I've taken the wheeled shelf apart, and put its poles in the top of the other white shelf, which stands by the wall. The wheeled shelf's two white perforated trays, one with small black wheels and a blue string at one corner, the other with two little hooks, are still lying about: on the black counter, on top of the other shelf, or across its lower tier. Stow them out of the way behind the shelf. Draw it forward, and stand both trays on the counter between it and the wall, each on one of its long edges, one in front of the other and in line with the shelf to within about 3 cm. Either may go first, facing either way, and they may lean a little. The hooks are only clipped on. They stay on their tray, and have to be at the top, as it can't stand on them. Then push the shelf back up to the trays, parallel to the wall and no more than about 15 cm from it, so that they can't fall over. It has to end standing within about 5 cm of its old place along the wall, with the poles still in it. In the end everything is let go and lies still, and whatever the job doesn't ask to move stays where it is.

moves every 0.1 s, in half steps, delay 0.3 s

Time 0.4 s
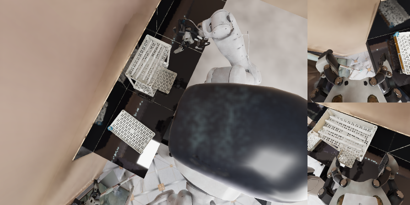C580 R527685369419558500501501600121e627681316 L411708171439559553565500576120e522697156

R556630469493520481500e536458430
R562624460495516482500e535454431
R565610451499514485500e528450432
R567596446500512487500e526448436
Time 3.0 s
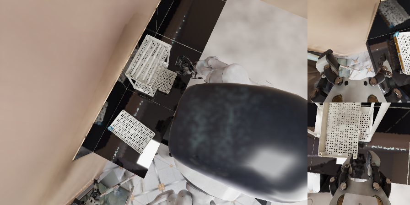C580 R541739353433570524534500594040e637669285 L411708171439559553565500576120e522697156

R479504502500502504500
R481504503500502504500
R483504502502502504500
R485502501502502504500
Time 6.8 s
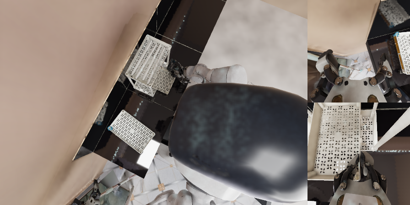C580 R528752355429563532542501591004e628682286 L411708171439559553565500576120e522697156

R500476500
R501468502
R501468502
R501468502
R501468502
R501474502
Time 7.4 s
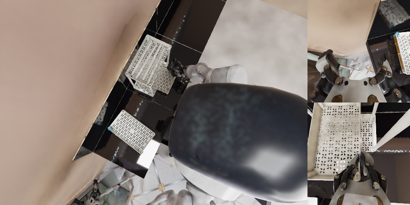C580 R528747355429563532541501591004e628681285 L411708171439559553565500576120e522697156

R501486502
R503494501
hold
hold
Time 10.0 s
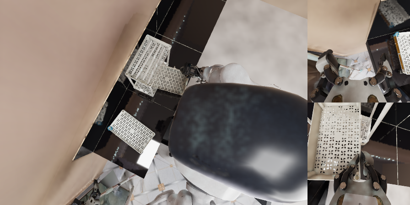C580 R549738350423555532525480595004e639660278 L411708171439559553565500576120e522697156

R532496502506494499497e499490485
R532494502506494499497e495494482
R530492507509496500497
R531494504509494500497
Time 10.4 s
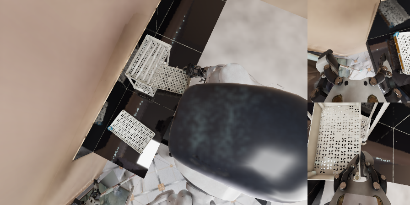C580 R553737350422554531522476595004e640656277 L411708171439559553565500576120e522697156

R530494503509494500497
R521498501504496500497e495502485
R519498502504496500497e492508484
R523492506507496501497
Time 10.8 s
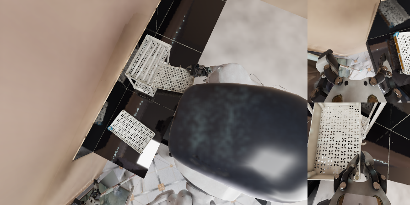C580 R559735351420551531518470594004e640655275 L411708171439559553565500576120e522697156

R528492506509494500497
R531494504508494498497
R530494505508494498497e495502491
R530492505509494500497e494506487
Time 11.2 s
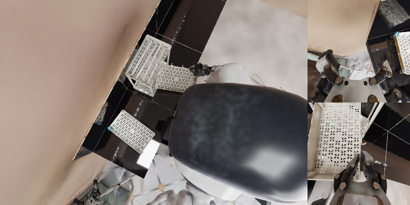C580 R563733351419550531514466593004e639654273 L411708171439559553565500576120e522697156

R529492508508496503497
R528492511509496500497
R529492512510494497497
R527490513510494497497e496508496
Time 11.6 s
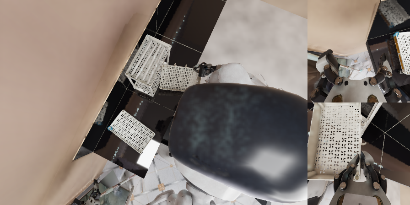C580 R569732352417548530510460591004e639653272 L411708171439559553565500576120e522697156

R527492513510496497497e493514490
R523490515510498502497
R523490515510496502497
R519494511506496499497
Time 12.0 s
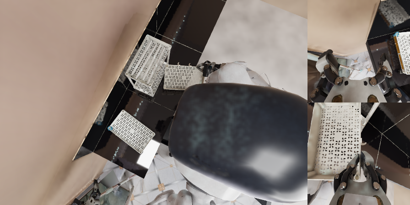C580 R574730354417547530506454589004e639653272 L411708171439559553565500576120e522697156

R516494514508498498497e496510497
R516492519510500497497e493516495
R517490525511500499497
R518488522509498500497
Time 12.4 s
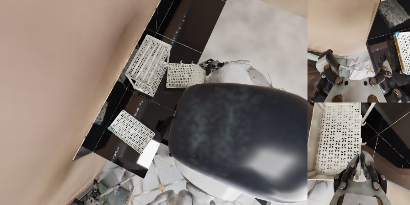C580 R578728357416545531504449586004e639653272 L411708171439559553565500576120e522697156

R518490522511500499497
R516490523511500499497e496514502
R514492520508498498497
R513490522508500498497
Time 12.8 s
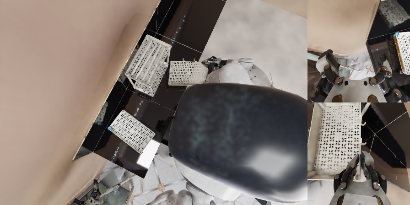C580 R582726361417543534504443582004e639655272 L411708171439559553565500576120e522697156

R513490525511500499497
R508490525511500499497
R509492522508500498497
R509492522506500499497
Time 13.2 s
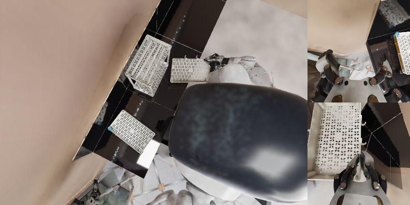C580 R585724365417542537503437578004e638656273 L411708171439559553565500576120e522697156

R508494521506500499497e495516503
R505494518507500501497e494518501
R505492515507502501497
R506494513
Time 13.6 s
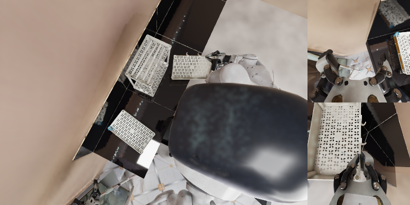C580 R587723370418541539502433574004e639658275 L411708171439559553565500576120e522697156

R506496513504500500497
R505496513504500500497
R504496512504500500497
R503496510
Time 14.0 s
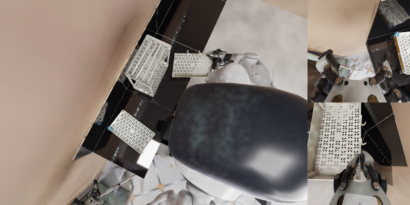C580 R589721372418539542503430572004e638659275 L411708171439559553565500576120e522697156

R502498508504500498497
R502496508
R502496508504500500497
R503496510
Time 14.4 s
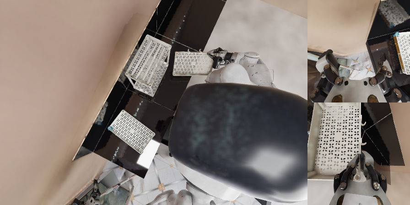C580 R590721374418539543503428570004e638660276 L411708171439559553565500576120e522697156

R502498508
R502498508502500499497
R500496509504500500497
R503496510
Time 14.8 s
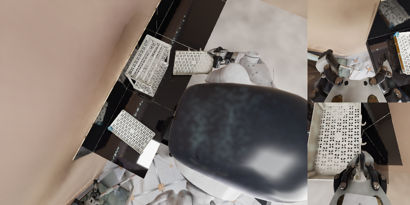C580 R590720376419538544503427568004e638660276 L411708171439559553565500576120e522697156

R503498510
R502496508504500498497
R500498504
hold
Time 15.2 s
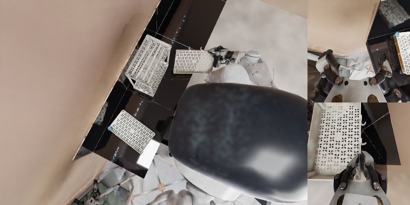C580 R591719377419538545503426567004e638661277 L411708171439559553565500576120e522697156

hold
hold
hold
L508502512500504500500
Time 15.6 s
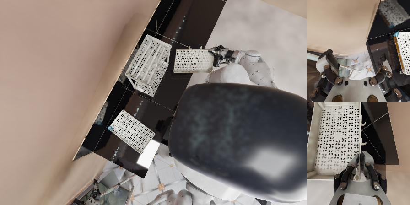C580 R591719378419537545502425566004e638661277 L411708171439559553565500576120e522697156

L515506526502508499500
L528512546504514500494e531494473
L537514560504516500494e538492465
L540520552502516499500
L540518556502518499494
L540514561504518500495e526490476
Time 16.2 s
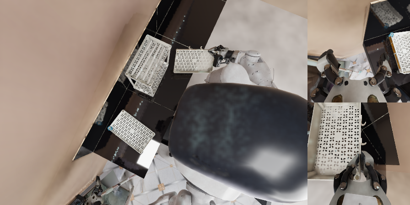C580 R591719378419537546502425566004e638661277 L414708178442557558570498571117e525696154

L540514565504518500500e526486467
L528516537499512498500
L527512540502512499494
L533510553503516501494e512490478
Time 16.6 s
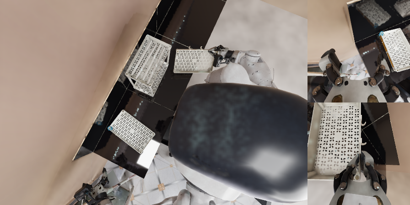C580 R591719378419537546502425566004e638661277 L422711190449555566578497562110e530695150

L541516564504520500500e513486473
L528514537502512499500
L528512537502512499495
L533512553503516501495e504488480
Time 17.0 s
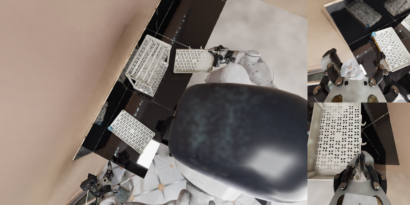C580 R591719378419537546502425566004e638661277 L428713200456553572584496554105e533694147

L542516566504518500500e501484475
L528514537502512499500
L528512537502512499495
L534512550503516501495e492488484
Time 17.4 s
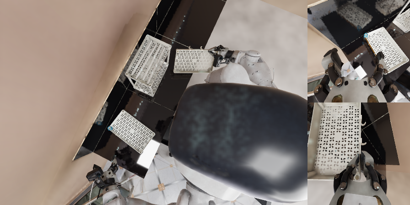C580 R591719378419537546502425566004e638661277 L434715209463551578589495545100e534692144

L541512564504520500500e487486479
L528512537502512499500
L524510539502512499495
L533512553503516501495e481490489
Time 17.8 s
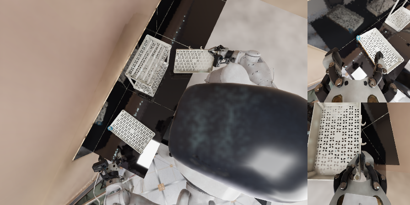C580 R591719378419537546502425566004e638661277 L440717219471549582593494536096e533691142

L541514564504518500500e478488487
L528514537502512499500
L526510538502512499494
L532512551503516501495e474494497
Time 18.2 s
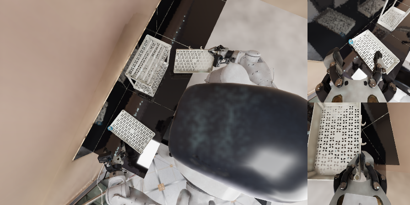C580 R591719378419537546502425566004e638661277 L447719229480547586596494526091e531689140

L540512565506518499500e468494498
L525512537502512499500
L525510537503512501495
L532512551503516501495e472500507
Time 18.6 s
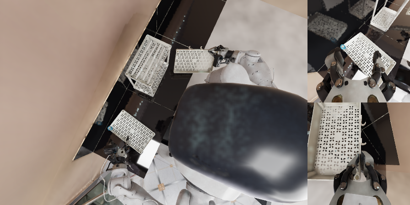C580 R591719378419537546502425566004e638661277 L453721238488545588598493516087e527689140

L541514564504518500500e465498511
L523510537503512501500
L523510537502512499494
L532512551503516501494e469502518
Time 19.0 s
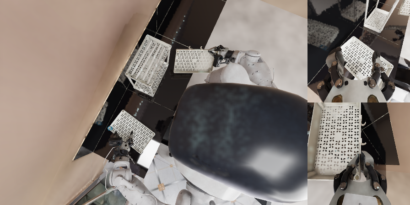C580 R591719378419537546502425566004e638661277 L459724248497543590600493506082e522689142

L541512564504518500500e463502521
L525510537502512499500
L524508539502512499495
L532512551504514500495
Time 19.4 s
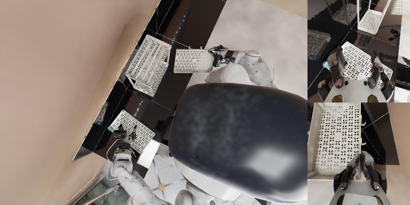C580 R591719378419537546502425566004e638661277 L465726257506541591600494496077e517690145

L541512564506518499500e462502531
L524508539503512501500e458488510
L522512536501512502495
L531514549503516501495
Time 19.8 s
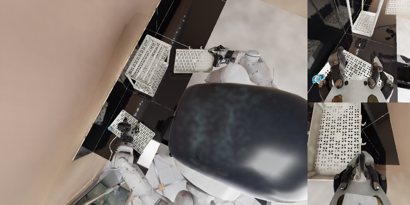C580 R591719378419537546502425566004e638661277 L471728267515538591599494486072e513691150

L543512563504518500500e465502547
L524506539503510501500e464490522
L524512535501512502495
L531514549503516501495
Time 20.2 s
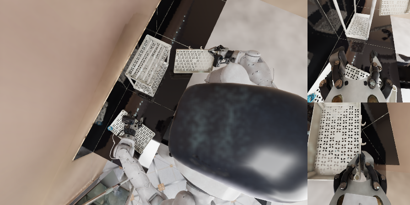C580 R591719378419537546502425566004e638661277 L478730277524536590597495476068e507691156

L541512564504520498500
L524508539504512498500e465488533
L521508537503510501494e463482528
L524516535499512503494
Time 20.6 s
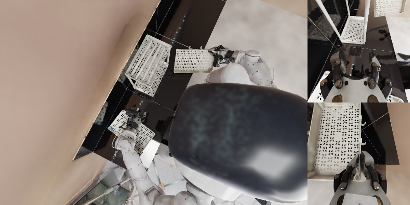C580 R591719378419537546502425566004e638661277 L484732286533535588594496466063e502691163

L531510543503514501500
L524508535503512501500
L516508528502508499500e472484530
L508504516e469478514
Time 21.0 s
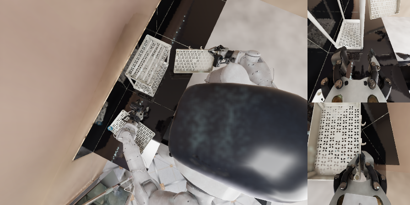C580 R591719378419537546502425566004e638661277 L489734294540533585591497458058e496690172

L507508510499504503500
L508506512501504502500
L509504513500504500500
L509504513500504500500e481486516
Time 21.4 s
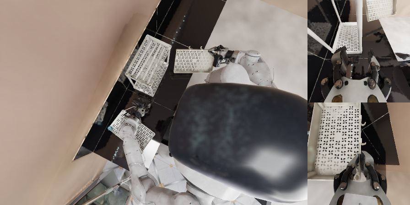C580 R591719378419537546502425566004e638661277 L492735299545531584589497454057e492688178

L509504513500504500500e478482518
L510506511499506503500
L507502510
L505502506
